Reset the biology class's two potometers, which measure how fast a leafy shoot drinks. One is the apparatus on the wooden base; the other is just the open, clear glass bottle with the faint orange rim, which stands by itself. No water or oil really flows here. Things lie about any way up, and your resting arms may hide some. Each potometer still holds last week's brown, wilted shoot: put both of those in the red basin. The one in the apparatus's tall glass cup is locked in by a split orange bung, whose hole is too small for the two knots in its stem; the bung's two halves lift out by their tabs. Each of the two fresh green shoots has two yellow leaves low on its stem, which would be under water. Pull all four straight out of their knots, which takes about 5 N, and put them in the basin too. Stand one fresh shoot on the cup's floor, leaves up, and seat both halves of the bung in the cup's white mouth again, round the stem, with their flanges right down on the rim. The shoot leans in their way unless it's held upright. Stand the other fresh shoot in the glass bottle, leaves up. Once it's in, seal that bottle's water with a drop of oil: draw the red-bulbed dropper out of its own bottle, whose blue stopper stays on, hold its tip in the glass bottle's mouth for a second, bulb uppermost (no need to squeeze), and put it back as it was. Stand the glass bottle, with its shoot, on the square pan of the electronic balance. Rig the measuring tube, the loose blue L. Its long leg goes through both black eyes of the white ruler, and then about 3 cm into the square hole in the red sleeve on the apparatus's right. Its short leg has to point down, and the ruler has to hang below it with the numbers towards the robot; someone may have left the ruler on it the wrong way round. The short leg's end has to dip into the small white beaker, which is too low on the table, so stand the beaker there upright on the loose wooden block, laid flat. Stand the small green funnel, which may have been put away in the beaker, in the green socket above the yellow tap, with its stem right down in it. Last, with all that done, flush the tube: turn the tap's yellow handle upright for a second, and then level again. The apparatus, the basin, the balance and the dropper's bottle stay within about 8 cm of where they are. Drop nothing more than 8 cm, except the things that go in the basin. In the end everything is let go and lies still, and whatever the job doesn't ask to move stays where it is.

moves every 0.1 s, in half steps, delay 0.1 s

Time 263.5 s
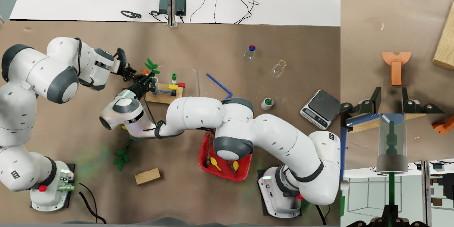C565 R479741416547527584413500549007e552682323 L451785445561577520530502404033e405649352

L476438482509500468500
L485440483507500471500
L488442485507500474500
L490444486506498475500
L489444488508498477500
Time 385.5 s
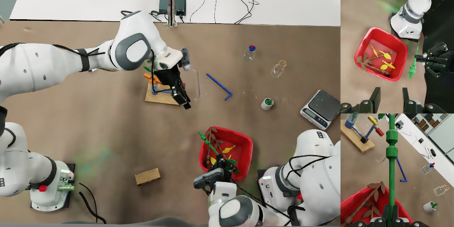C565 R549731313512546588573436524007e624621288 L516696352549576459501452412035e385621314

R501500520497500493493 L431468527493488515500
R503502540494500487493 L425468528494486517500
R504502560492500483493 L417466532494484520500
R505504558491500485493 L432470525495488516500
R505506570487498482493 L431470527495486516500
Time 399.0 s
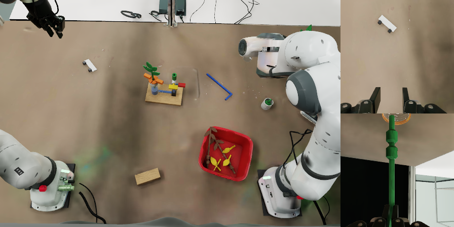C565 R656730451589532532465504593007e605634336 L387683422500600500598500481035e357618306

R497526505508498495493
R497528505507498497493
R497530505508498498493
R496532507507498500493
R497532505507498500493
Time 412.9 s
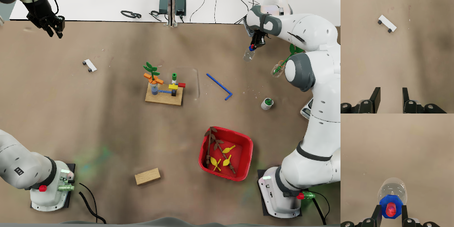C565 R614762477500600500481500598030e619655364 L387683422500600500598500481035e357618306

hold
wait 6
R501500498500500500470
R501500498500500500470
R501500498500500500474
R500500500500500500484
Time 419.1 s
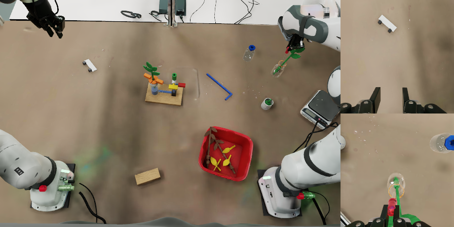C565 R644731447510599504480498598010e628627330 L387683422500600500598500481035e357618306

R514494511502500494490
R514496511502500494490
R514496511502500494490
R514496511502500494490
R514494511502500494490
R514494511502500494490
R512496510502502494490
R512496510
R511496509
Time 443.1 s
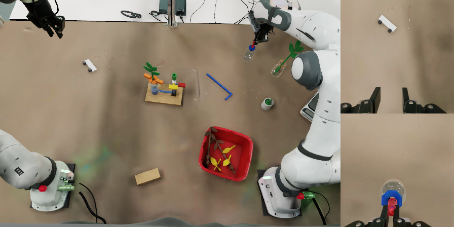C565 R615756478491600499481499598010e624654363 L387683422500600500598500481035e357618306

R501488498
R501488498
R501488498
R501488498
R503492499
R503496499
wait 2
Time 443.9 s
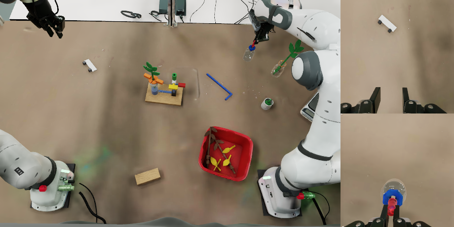C565 R615754477491600498481500598010e624654363 L387683422500600500598500481035e357618306

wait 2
R500504500
R502506501
R502508501
R502510501
R503512499
R503514499
R503516499
R503518499
R502520501
R502522501
R502526501
R502528501
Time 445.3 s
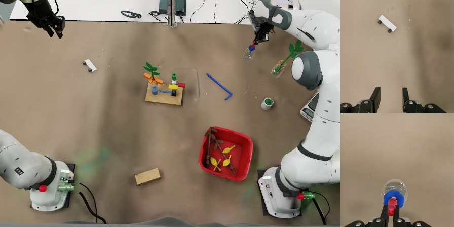C565 R615756477491600498481501598010e624654363 L387683422500600500598500481035e357618306

R502526504
R502528504
R503530507
R503528507
R503528507
R503528507
R503528507
R503528507
R502528504
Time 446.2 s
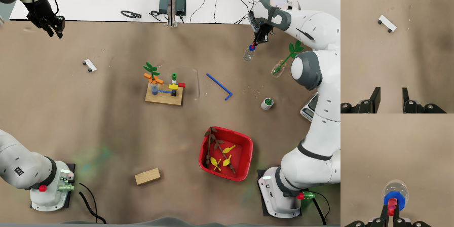C565 R615757477491600497481501598010e624655364 L387683422500600500598500481035e357618306

R503528502
R502516501
hold
R502492501
R502492501
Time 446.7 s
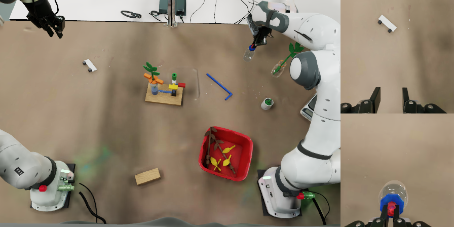C565 R615762477491600498481501598010e624656365 L387683422500600500598500481035e357618306

R502492501
R502492501
R502492501
R502492501
R502492501
R503492499
R501492498
R501492498
R501492498500500500522
R501492498500500500522
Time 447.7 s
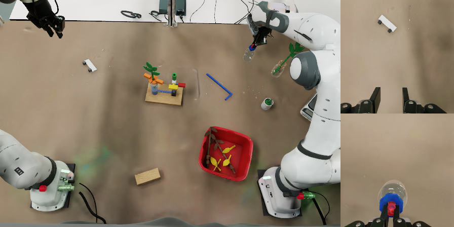C565 R615762478492600498481500598011e624656365 L387683422500600500598500481035e357618306

R501492498500500500521
R501492498500500500512
R499492497
R499494497
R499496497
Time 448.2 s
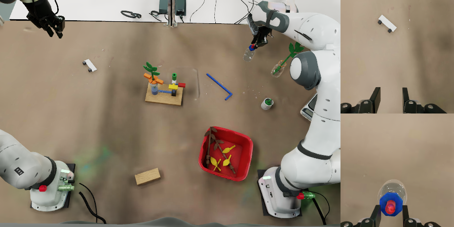C565 R615761478492600498481500598032e624656365 L387683422500600500598500481035e357618306

R499498497
R500498496
R500498496
R499498497
R498498496
R498498496
R498498496
R500498496
R500498496
R503468495
R504438493
R501430479500502504500
R496432462500504507500
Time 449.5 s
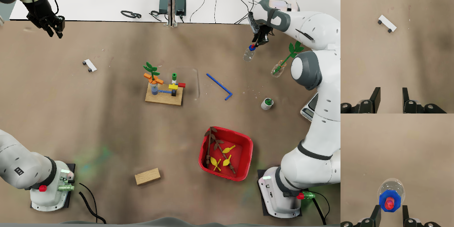C565 R615757478492600500480499598032e624654363 L387683422500600500598500481035e357618306

R492444442501506510500
R487456428500508512500
R481466412502512516500
R476470401504514519500
R475472391505516522500
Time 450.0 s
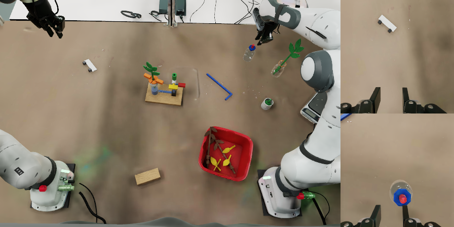C565 R615748472488599501482497598032e626646356 L387683422500600500598500481035e357618306

R478472383506516523500
R482478403505514518500
R484478402507512519500
R484478402508512522500
R488480411509512520500
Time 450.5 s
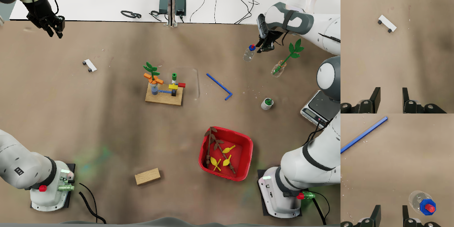C565 R611743455478597506492492599032e627632340 L387683422500600500598500481035e357618306

R496478407509514523500
R496476402510514525500
R497478408510514525500
R506480406510516528500
R511482405513518532500
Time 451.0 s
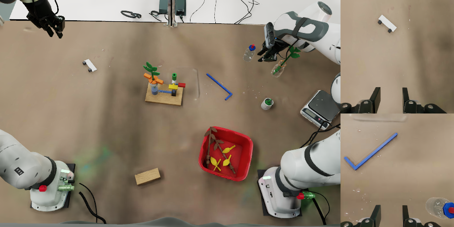C565 R610740439466593512502488599032e628625325 L387683422500600500598500481035e357618306

R515484417512518529500
R533492423513520532500
R545498429514522537500
R563510446513524542500
R575518460511524545500
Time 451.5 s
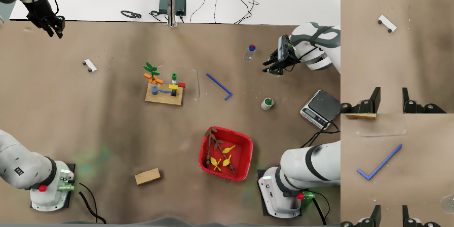C565 R615741424450584522518485597032e630621312 L387683422500600500598500481035e357618306

R557512477510516537500
R557514501509514534500
R558520521509512534500
R560528529507510533500
R573536542507510533500
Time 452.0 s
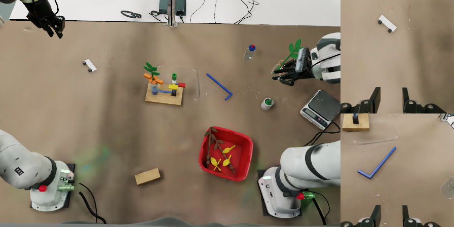C565 R626745418438572531531486594032e633622311 L387683422500600500598500481035e357618306

R580538554508510531500
R564528556508508524500
R565530558509506523500
R567530562508506524500
R571532567508506524500
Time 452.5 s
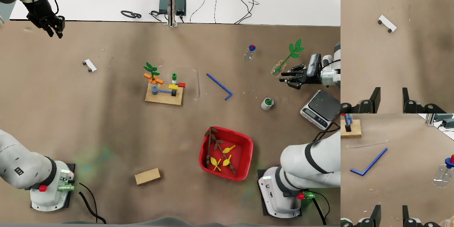C565 R638752420430562536539491592032e640626324 L387683422500600500598500481035e357618306

R579538570508508524500
R579540570508506522500
R579542570508506522500
R577540569509504520500
R574538569509504520500e568582575
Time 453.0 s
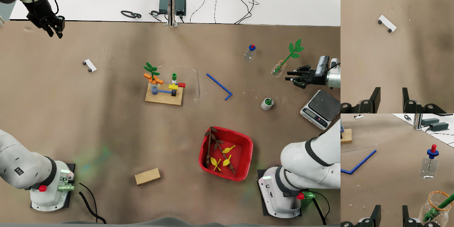C565 R649758427424552539544496590032e648634338 L387683422500600500598500481035e357618306

R558528558509504515500e555564555
R553524555509504515500
R546518554509504513500
R543516551509502513500
R535510546508502510500
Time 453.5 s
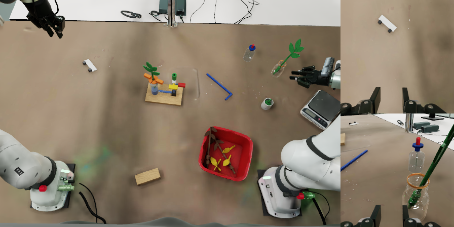C565 R659765432421546542547499588032e656644347 L387683422500600500598500481035e357618306

R532510542508502510500
R529508540507502512500
R528506537505502510500
R527506536505504510500
R527504536505504510500
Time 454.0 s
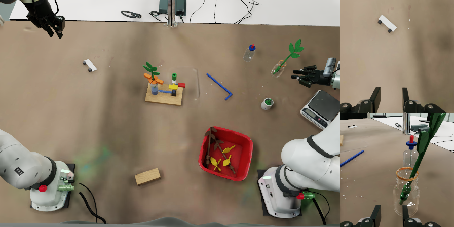C565 R663768436420542543547500588032e661650350 L387683422500600500598500481035e357618306

R525504535505504510500
R525502535503504509500
R520500532505504508500
R515498529505502508500
R512494526505502508500
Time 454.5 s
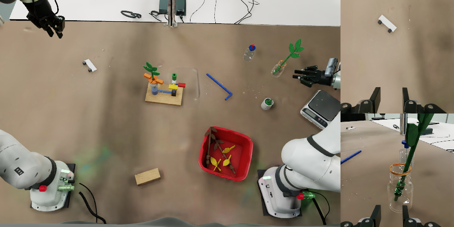C565 R666770438420540544548500588032e663653352 L387683422500600500598500481035e357618306

R511494524503502507500
R511494524503502507500
R510492521503502507500
R510492521504502505500
R510494521504502505500
R509494520504502505500
R509494520504502505500
R509494520504502505500
R509494520504502505500
R509494520504502505500
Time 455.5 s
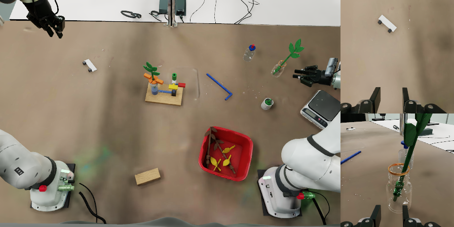C565 R666770438419540543547500588032e663654352 L387683422500600500598500481035e357618306

R510496518504502505500
R509498513
R506500506
R502500504
hold
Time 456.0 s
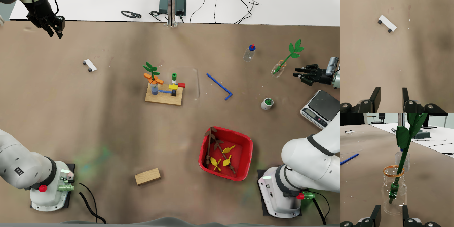C565 R667769440419538545548500588032e664655353 L387683422500600500598500481035e357618306

hold
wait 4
R481510511498500499540
R460520522498500499540
R439530532498500499540
R431538537497500498534
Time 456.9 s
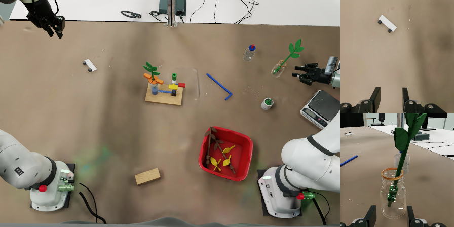C565 R666769442418536545548500587044e664656354 L387683422500600500598500481035e357618306

R439540532498500496525
R449536527499502494516
R463530521499502494507
R472524518499502494500
R479520515500502493500
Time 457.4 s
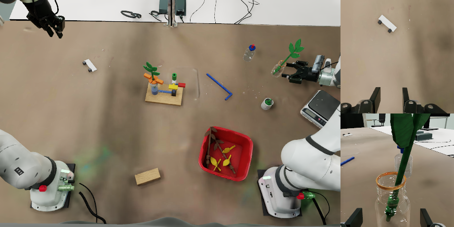C565 R654774448418535545548501588078e661658358 L387683422500600500598500481035e357618306

R484518511500502493500
R485518509500500493500
R485518509500500493500
R485518509500500493500
R484518511500500493500
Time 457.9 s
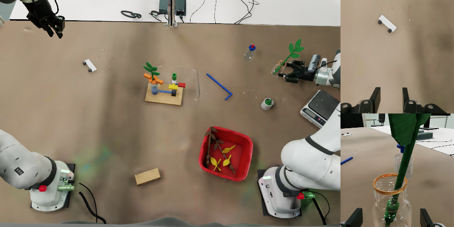C565 R650775450418535545548502588078e659659359 L387683422500600500598500481035e357618306

R486518510500500493500e500500500
R493516507500502493500e501500498
R497512505502502494500
R502510501
R504508500
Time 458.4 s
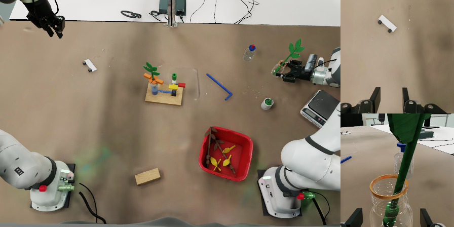C565 R648777451418536545548502588078e659660359 L387683422500600500598500481035e357618306

R504508500
R503508499
R501506498
R499504497
R499504497
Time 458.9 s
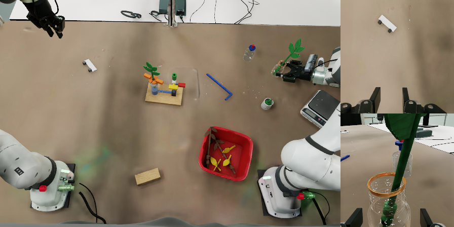C565 R649777451419536545549501587078e659660359 L387683422500600500598500481035e357618306

R500504496
R499502494
R499502494
R499502494
R499502494
R499502494
R499502494
R496500495
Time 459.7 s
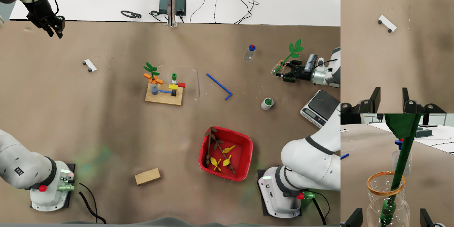C565 R649778452419537546549500587078e660660359 L387683422500600500598500481035e357618306

R496500495
R498500496
R498498496
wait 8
R500496500
R500496500
hold
hold
hold
R501498498498500499460
R501498498498500499460
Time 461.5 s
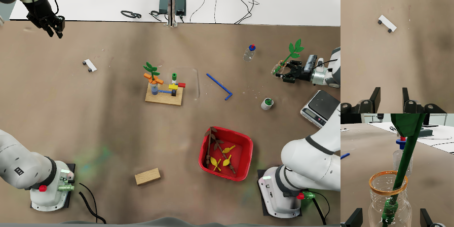C565 R649778451419537546549500587076e659659359 L387683422500600500598500481035e357618306

R499500497498500499460
R498500499499498502460
R498500499499498502460
R498500499499498502460
R498500499499498502460
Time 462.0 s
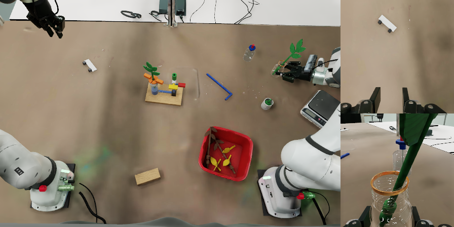C565 R649778451419537546549499587056e659659359 L387683422500600500598500481035e357618306

hold
hold
hold
hold
hold
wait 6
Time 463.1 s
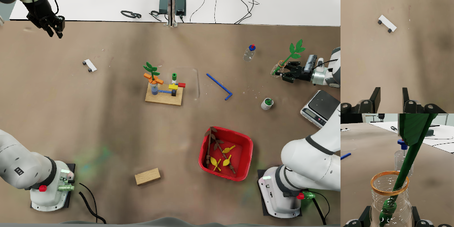C565 R648778451419537545548500588056e659659359 L387683422500600500598500481035e357618306

R502500504
R502484504
R502466504
R504436500
R507410497
R525410473499504497490
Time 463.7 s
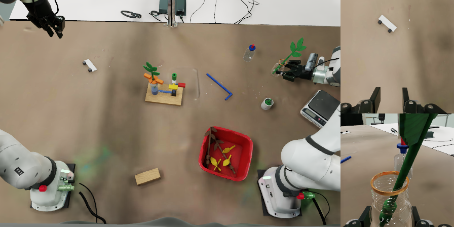C565 R648776451418536544548501588056e659658358 L387683422500600500598500481035e357618306

R541418450499508497490
R535444446499508497490
R540464431500510500490
R541480424500510500490
R549486417501510498490
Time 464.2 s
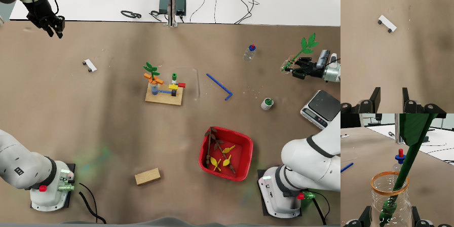C565 R656764446420537547551501586056e659650352 L387683422500600500598500481035e357618306

R534486436504508498490
R537484436504508498490
R539482432505506496490
R547482423505508496490
R538480437507506497490
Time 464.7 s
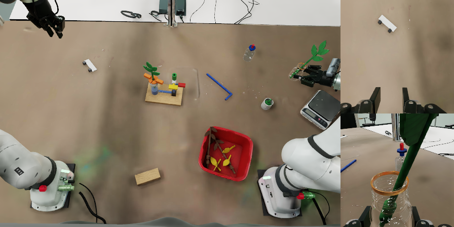C565 R666764435422538550555503583056e662647347 L387683422500600500598500481035e357618306

R540480433507508497490
R543480433507508497490
R548482426506508494490
R537482438508508495490e511474457
R540480438508508495490e512474455
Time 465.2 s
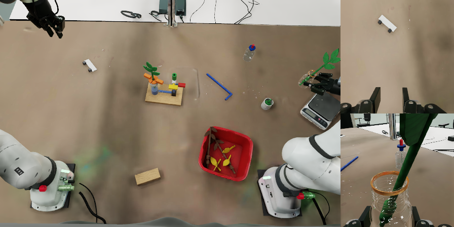C565 R677763424425538554559503580056e665645342 L387683422500600500598500481035e357618306

R542480434507508497490
R546480428507508497490
R535480442507506497490
R539482439506508494490
R540482438506508494490
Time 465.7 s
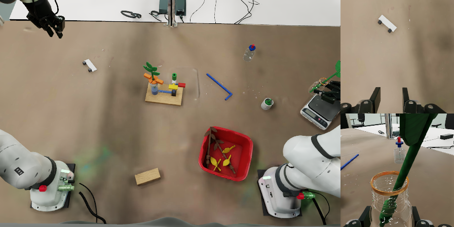C565 R687763412428537558564503577056e669644337 L387683422500600500598500481035e357618306

R547482430506508494490
R537482443508506495490
R538488444508508495490
R534494448506506494490e514490466
R531498451505506496490e515494469
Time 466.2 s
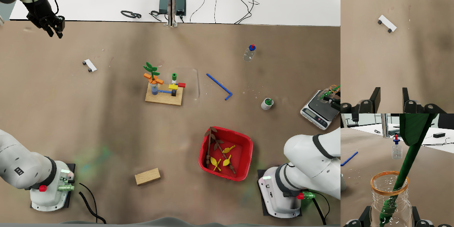C565 R696762402431538562567503574056e672644333 L387683422500600500598500481035e357618306

R526500460507506497490
R513508475507504497490
R502516489508500495490
R494524498505498496490
R492526502505498496490
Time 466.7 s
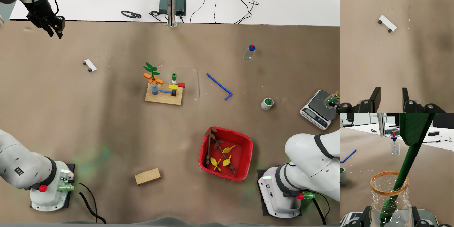C565 R702763395433538564570503571056e675644329 L387683422500600500598500481035e357618306

R496524502505498496490
R502520504506500494490e513506491
R507518504506500494490e515506488
R509520504505500492490
R511520502505500492490
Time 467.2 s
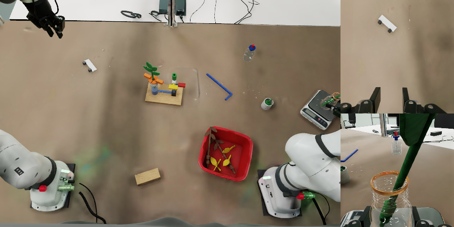C565 R699767395432536564569503572056e677646330 L387683422500600500598500481035e357618306

R508516503503500492490
R507512504503500492490
R506510506503500492490
R507508504503500492490
R507508504503500492490
R507508504503500492490
R507508504503500492490
R507508504503500492490
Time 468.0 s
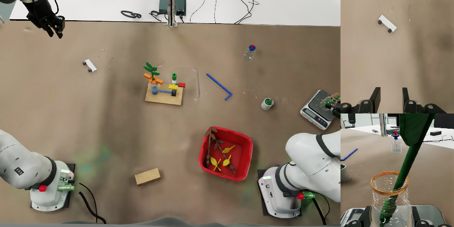C565 R700768395432536564569503572056e678647329 L387683422500600500598500481035e357618306

R505506503504500493490
R503502502
hold
hold
hold
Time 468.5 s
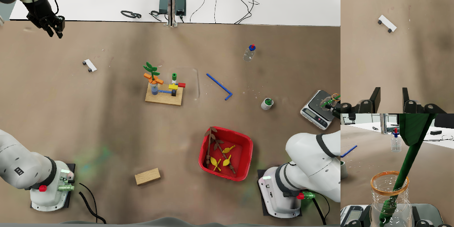C565 R700769395433537564569500572056e679647329 L387683422500600500598500481035e357618306

hold
R502500501500502500523
R502500501500502500523
R501500503500502500523
R501500503500502500515
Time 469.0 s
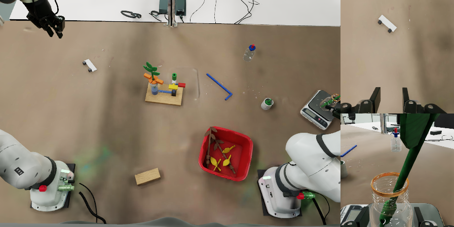C565 R700769395433537564569500572067e679647329 L387683422500600500598500481035e357618306

R501500503500502500506
hold
hold
hold
hold
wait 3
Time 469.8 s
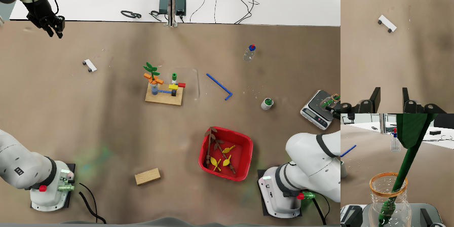C565 R701769395433537565569499572078e679647329 L387683422500600500598500481035e357618306

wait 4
R515490481
R533480464
R550470444
R560458429
R545460441
R518462438498492499500
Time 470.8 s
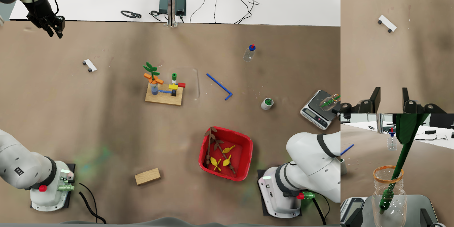C565 R708767389436538567572498570078e680646326 L387683422500600500598500481035e357618306

R491468432495488497500e486470463
R460474429492486495500e471456460
R438476427493488493500
R421480428490490489500
R407484431490490486500
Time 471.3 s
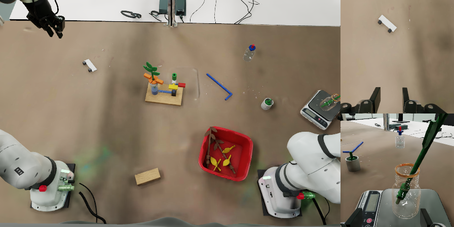C565 R707764378434541563569499572078e678642321 L387683422500600500598500481035e357618306

R421484445493490488500
R416484453491490487500
R411486457490488486500
R407490459489488484500
R400488471487486482500
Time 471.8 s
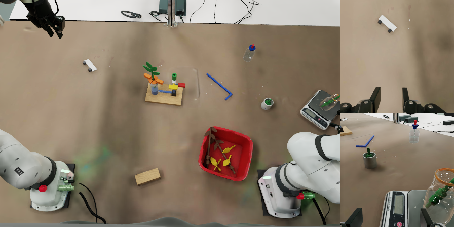C565 R695763371435547559567499575078e669635316 L387683422500600500598500481035e357618306

R396486481489486481500
R392484490487486480500
R392484502487486480500
R395484511486486481500
R397484519485488483500
